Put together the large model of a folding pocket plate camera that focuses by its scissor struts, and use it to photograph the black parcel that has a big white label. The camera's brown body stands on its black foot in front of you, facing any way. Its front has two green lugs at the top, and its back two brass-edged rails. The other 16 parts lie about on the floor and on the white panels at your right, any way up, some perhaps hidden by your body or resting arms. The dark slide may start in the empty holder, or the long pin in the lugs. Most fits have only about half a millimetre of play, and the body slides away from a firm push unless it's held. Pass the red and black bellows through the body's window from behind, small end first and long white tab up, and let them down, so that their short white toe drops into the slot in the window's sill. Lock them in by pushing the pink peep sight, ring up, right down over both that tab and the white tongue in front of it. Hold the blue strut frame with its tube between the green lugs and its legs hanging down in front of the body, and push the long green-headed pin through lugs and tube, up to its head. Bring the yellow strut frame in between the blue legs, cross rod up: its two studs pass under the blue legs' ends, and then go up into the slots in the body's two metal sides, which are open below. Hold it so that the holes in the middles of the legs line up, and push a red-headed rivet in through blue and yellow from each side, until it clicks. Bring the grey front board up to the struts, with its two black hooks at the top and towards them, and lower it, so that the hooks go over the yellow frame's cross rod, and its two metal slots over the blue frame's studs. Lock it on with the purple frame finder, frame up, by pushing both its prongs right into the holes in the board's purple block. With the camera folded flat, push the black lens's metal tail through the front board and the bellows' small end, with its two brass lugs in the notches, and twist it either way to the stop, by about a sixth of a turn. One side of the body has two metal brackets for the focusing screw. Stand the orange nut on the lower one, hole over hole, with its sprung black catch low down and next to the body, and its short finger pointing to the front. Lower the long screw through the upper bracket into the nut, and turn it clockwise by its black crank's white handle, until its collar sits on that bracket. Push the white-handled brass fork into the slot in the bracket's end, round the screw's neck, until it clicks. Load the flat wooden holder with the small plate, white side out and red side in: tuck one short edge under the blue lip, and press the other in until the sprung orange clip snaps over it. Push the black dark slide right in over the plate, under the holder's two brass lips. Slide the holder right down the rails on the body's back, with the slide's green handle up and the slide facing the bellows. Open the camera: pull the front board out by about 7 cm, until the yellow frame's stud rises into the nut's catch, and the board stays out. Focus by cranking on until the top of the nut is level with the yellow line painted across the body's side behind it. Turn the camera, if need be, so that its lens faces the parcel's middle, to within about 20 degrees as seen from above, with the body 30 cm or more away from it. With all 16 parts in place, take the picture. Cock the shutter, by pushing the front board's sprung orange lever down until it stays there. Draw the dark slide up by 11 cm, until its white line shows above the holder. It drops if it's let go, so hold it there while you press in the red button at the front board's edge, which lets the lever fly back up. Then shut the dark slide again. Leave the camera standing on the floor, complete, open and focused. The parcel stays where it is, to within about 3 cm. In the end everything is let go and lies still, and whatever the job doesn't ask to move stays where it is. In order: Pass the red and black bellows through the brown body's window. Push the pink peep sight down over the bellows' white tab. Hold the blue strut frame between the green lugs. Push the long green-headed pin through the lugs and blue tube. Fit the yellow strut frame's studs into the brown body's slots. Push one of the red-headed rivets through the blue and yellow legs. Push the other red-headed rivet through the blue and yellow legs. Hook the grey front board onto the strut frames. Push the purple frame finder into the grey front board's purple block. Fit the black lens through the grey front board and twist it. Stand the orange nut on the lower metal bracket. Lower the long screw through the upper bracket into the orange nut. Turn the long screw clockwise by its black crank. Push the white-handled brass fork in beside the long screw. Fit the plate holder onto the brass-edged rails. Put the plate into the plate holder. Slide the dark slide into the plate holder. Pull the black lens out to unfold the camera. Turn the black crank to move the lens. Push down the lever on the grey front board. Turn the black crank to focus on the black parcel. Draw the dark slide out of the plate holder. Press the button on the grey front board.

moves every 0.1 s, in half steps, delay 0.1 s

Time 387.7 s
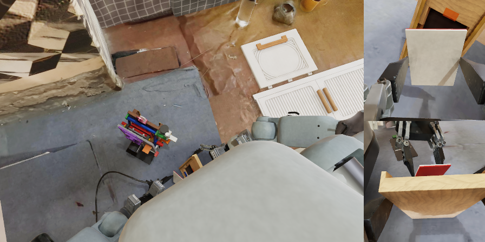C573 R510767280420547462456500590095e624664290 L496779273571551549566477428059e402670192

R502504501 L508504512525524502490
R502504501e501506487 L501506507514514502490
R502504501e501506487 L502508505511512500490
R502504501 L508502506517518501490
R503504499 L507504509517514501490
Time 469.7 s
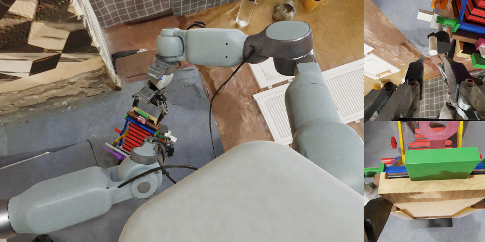C573 R465744324466574442414500550095e565650339 L484720305510585552403496526024e390638237

L502522512
L501518507
L500512506
L500512506
L501512507
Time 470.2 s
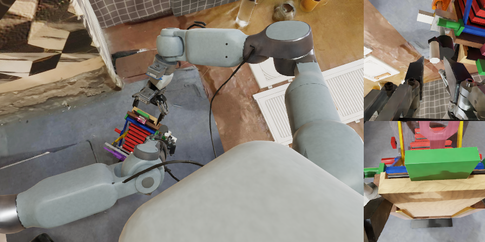C573 R465744324466574442414500550095e565650339 L485724307510585552403496526024e392640239

L502514505
L500510504
L499506502
L501504503
L502502501500502500476
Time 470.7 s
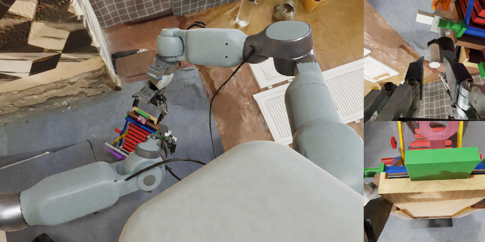C573 R465744324466574442414500550095e565650339 L485726308510585552403496526024e393641239

L500500500500502500476
L497500501500500500486
L498500499500500500489
L498500499500500500489
L498500499500500500489
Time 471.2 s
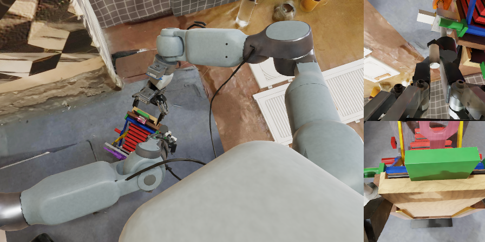C573 R465744324466574442414500550095e565650339 L485726308511585552404496526012e393641240

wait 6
L504500502
L507500503
L512500507
L513500510
L513500512
L512500513
L510500513
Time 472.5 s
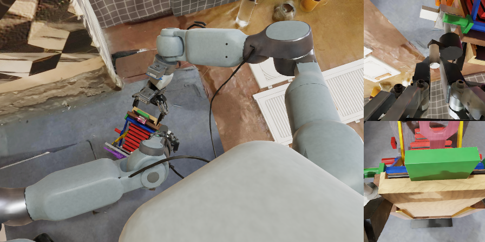C573 R465744324466574442414500550095e565650339 L488726311511585552404496526012e394642242

L509500515
L505500509
L503500503
hold
hold
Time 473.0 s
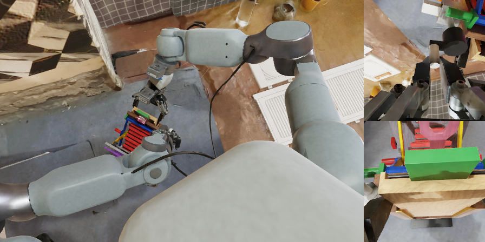C573 R465744324466574442414500550095e565650339 L489726312511585552404496526012e395642244

hold
hold
R500500500500498500514 L502500501500500500514
R500500500500498500508 L502500501500500500513
R501500498500500500506 L502500501500500500511
R500500489
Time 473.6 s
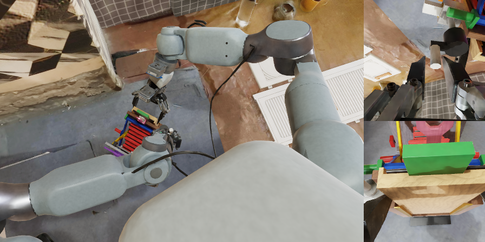C573 R465744325465575443414499551101e565649339 L489726312511585552404496526023e396642244

R501500487
R502500486
R502500486
R509484504 L496478488
R518466518 L493456475
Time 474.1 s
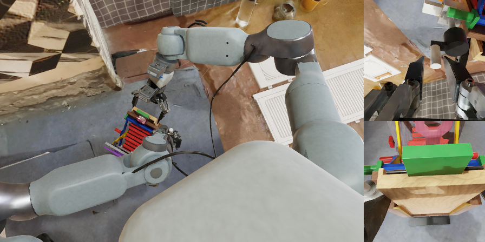C573 R466743326465574443414499551102e567648339 L489726311510585551403496526024e394641242

R540466525496504500500 L470452488508508497532
R558476517493508501500 L446464504513514495532
R553490507494506500500 L446482504510510497523
R551504491492508503500 L451494508510512496507
R557514478491512505500 L443500518514516493500
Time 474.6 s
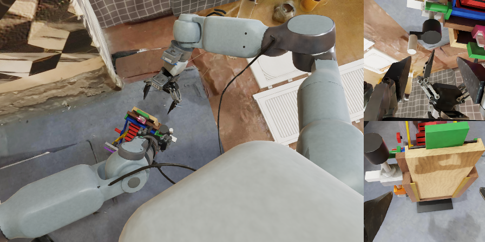C573 R476736332459572444418498557102e578645339 L481717311520579557407498536055e387633227

R577526480488516502500 L422508522515514495500
R545514480491506501500 L449506514507506499500
R538516470492506503469 L449506514507506499500
R546518462491512505469 L443500522513516495500
R569530457488516502477 L416508526515514495500
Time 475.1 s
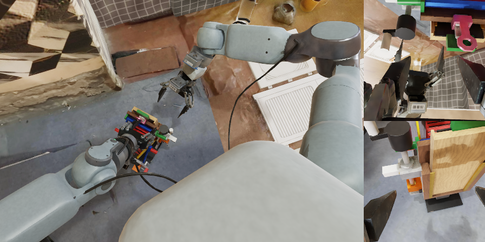C573 R490741330450567446426499567077e592645334 L467718316532571562412498547055e383628212

R540518465491508501493 L443506518510506497500
R533518455490506503500 L474508505
R537520446491512505500
R559532435488514502500
R536518450491506501500
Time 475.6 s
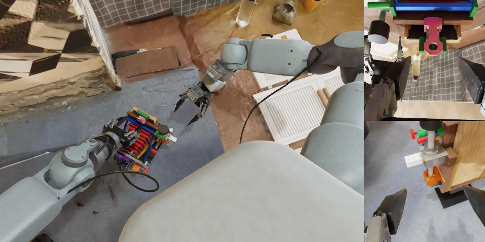C573 R501747322441562449435501576071e604645327 L460719318534568565413497549055e382626206

R521516444490508503460e530510473
R518520434491514507460e538512466
R531528424488514504460
R515524422488516504460
R499520418487518505471
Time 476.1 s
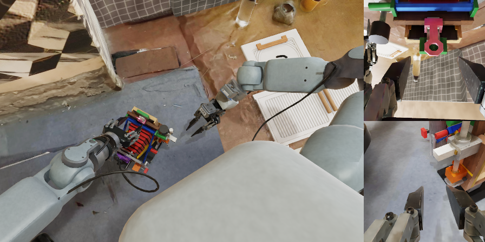C573 R505752311432557455446503584014e612646320 L460719318534568565413497549055e382626206

R499522407485516505487
R488520413485516505500
R477518415485518505500
R472516420486518507500
R462514424486518507500
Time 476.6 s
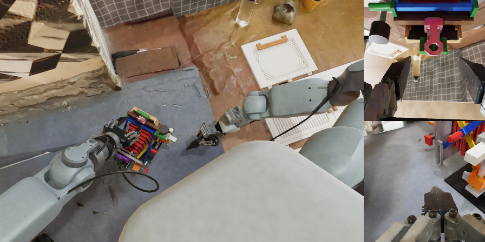C573 R501757294421549463462508592000e615651316 L460719318534568565413497549055e382626206

R449514434484520507500
R457506446487514505500e493542475
R456506454488512504500e492544473
R446506467490516504500
R443504464489516506500
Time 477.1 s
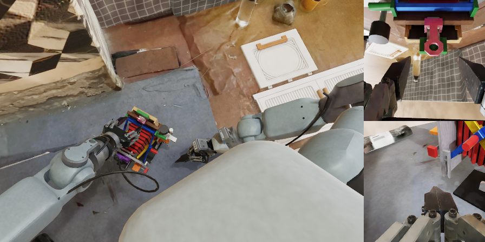C573 R488760285414543473477514596000e613660311 L460719318534568565413497549055e382626206

R471504471492508503500
R477504478492506503500
R473504482492508503500
R471502475492508503500
R479502478495506502500
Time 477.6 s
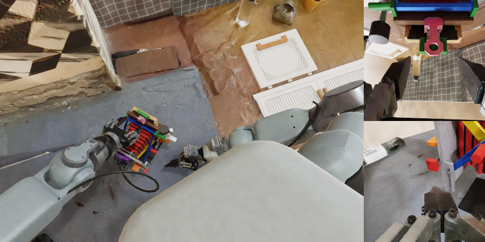C573 R481761282411539478485519597000e609667308 L460719318534568565413497549055e382626206

R482502480495504502500
R484502481
R485502483496504500500
R485502483496504500500
R485500479495504502500
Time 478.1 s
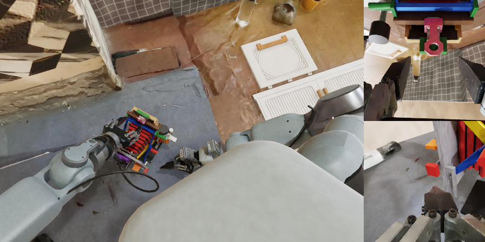C573 R477762280409538482489520597000e607670307 L460719318534568565413497549055e382626206

R488498482
R495500485
R498500488
R498498488
R498498488
R497498490
R497498490
R499498491
R499498491
R499498491
R499498491
R499498491
R499500491
R499500493
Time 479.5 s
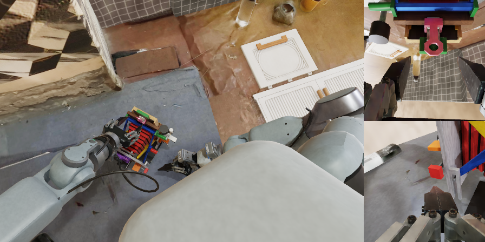C573 R475762279409537483490521597000e607671306 L460719318534568565413497549055e382626207

R500500496
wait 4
L507514516
L513526527
L513530527
L507526520
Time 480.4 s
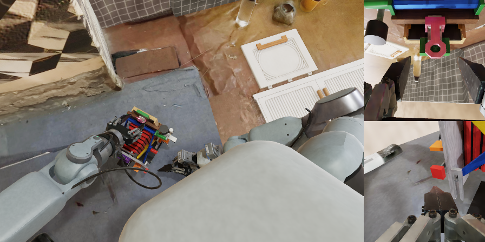C573 R475762278409537482490522597000e607671306 L463722322535568565413496550055e382628211

L505524515
L503526510
L500520504
L500514504
L503512508
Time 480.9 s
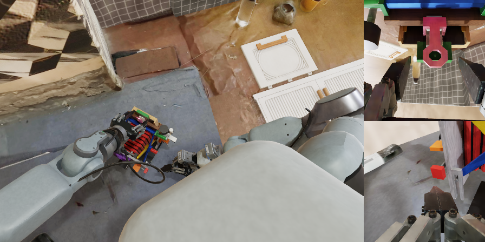C573 R475762278409537482490522597000e607671306 L464725325534568565413496550055e383630216

L505514509
L503514508
L502510505
L500508504
L501504503500498500476
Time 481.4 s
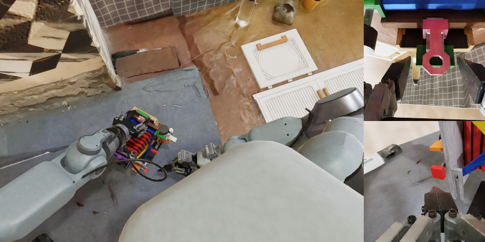C573 R475762278409537482490522597000e607671306 L465728327534568565413496550055e384632218

L499502502500498500476
L500502500498500499483
L500502500500500500488
L502502501500500500488
L502500501500500500488
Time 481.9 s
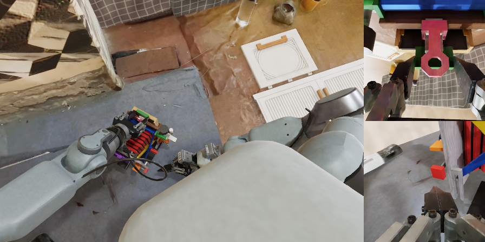C573 R475762278409537482490522597000e607671306 L465728327534568565413496549044e384631218

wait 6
L500492500
L500484500
L500468500
L500456500
L502448501
L501448503
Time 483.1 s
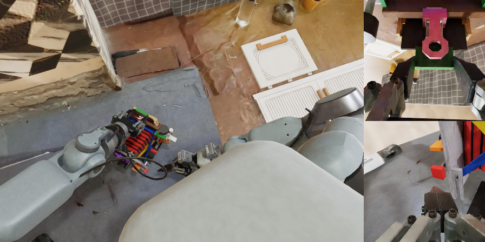C573 R475762278409537482490522597000e607671306 L465721327534569564413497549044e383629217

L501446503
L501446503
L501446503
L500446500
L500446500
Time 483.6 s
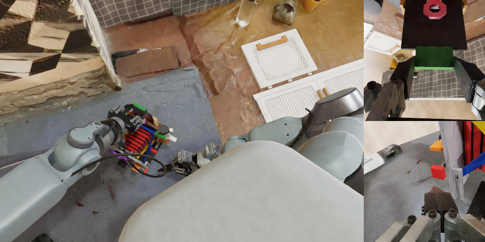C573 R475762278409537482490522597000e607671306 L465709327534569564413497549044e382624214

L501446503
L501452503
L499458502
L500476500
L499490502
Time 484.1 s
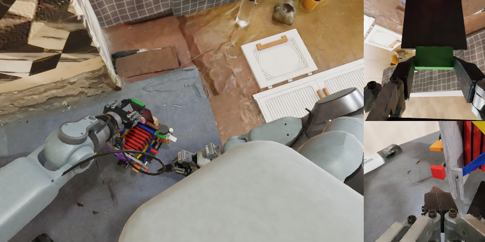C573 R475762278409537482490522597000e606672306 L465700327534569564413497549044e382620212

L499496502
L499496502
L499496502
L497496501
L499496502
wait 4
R486504498
R468508498
R461510499497498501500
R462512504
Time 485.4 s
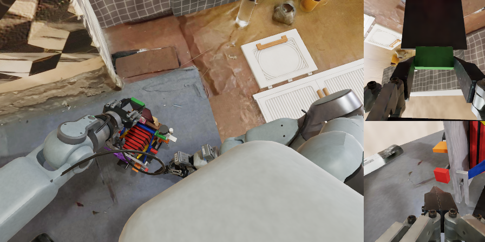C573 R470762276409536481489523597000e604674305 L465699327534569564413497549044e382620212

R473510508
R478504511
R484504513
R486502514
R488500514
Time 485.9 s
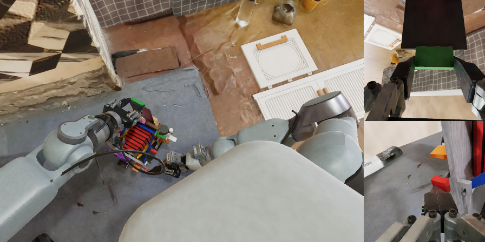C573 R465764277409536480488523597000e599677306 L465699327534569564413497549044e382620212

R488500514
R490498513
R494498510
R507500503
R519498497
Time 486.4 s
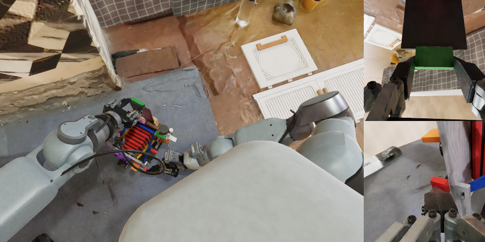C573 R464764278409536480488523597000e599677306 L465699327534569564413497549044e382620212

R530496499
R532492502
R529492503
R523492501
R517494501e518492492
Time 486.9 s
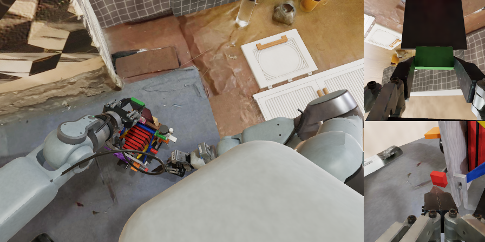C573 R471762278409536481489523597000e603674305 L465699327534569564413497549044e382620212

R515496500e516494492
R516496504
R515494506
R514494503
R507496503
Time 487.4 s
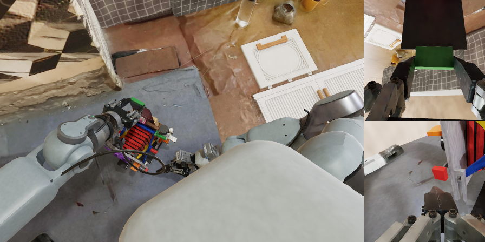C573 R474761278409537481489523597000e606673305 L465699327534569564413497549044e382620212

R503498503
hold
hold
R503500503
R503500503
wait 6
L500510500
L500518500
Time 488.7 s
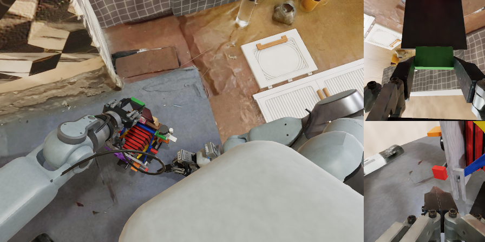C573 R475761278409537481489523597000e607672305 L465699327534568565413496549044e382620212

L501534498500500500490
L499548497
L496564490
L495572487
L494572489
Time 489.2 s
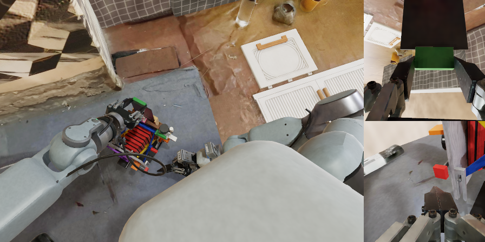C573 R475761278409537481489523597000e607672305 L465704328534566566413496550044e382622213

L500500500500500500490
L500500500500500500490
L506474511506502500490
hold
hold
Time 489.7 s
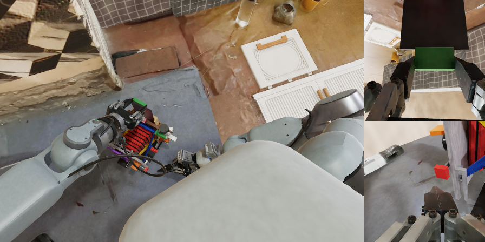C573 R475761278409537481489523597000e607672305 L466704329535565567414495550044e382623213

hold
hold
L500500500498500499506
L498500499
L498502499
L498502499
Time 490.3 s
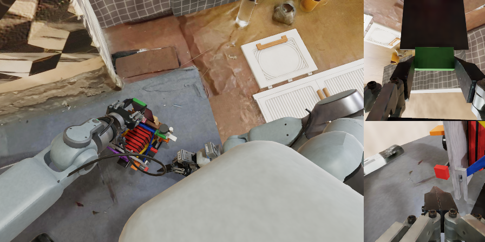C573 R475761278409537481489523597000e607672305 L466704329535566567414495550044e382623214

L498504499
L498508499
L498510499
L496512498
L497514497
L497516497
L497516497
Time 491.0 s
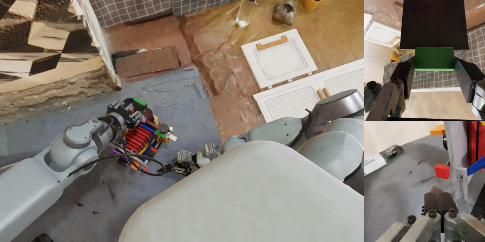C573 R475761278409537481489523597000e607672305 L466704329536565568414495550044e382623214

L495516496
L496516494
L496516494
L496516494
L496516494
L496516494
L496516494
L494516493
L494516493
L496516494
L496516494
L494516493
L496510494
L496504494
L495500496
L497496497
L498490499
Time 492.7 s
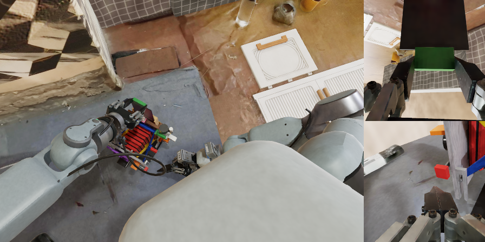C573 R475761278409537481489523597000e607672305 L466704329535566567414495550044e382623214

L498486499
L498490499
hold
hold
hold
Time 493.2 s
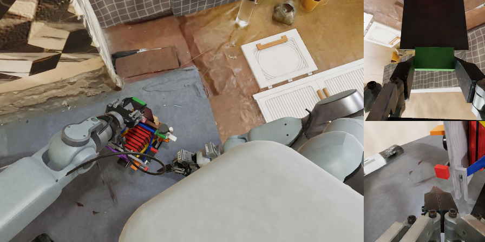C573 R475761278409537481489523597000e607672305 L466702329535566567414496550044e382622213

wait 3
L499502497498500499500
L497502497
L497502497496500498500
L498504495
L497506497
L499510497
L501512498
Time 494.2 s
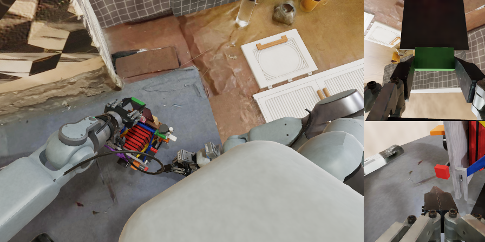C573 R475761278409537481489523597000e607672305 L465702329536566566414497550044e382621213

L501514498
L499512497
L499510497
L499508497
L499508497
L501508498
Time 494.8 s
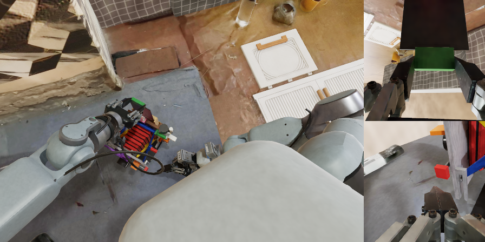C573 R475761278409537481489523597000e607672305 L465703329536566566414497550044e382622213

L501506498
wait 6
L501502498
L501506498
L501508498
L501508498
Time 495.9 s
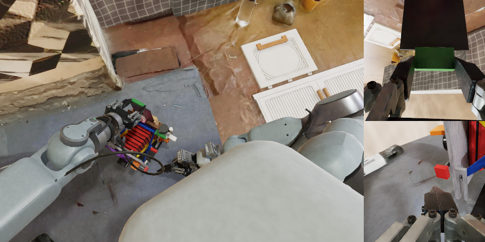C573 R475761278409537481489523597000e607672305 L465704328536566566414497550044e382622213

L502506501
L502506501
L503506499
L501506498
hold
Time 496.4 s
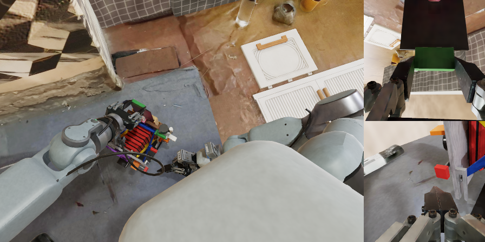C573 R475761278409537481489523597000e607672305 L465706328536566566413497550044e382623214

hold
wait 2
L502506501
L502510501
L503512499
L503512499
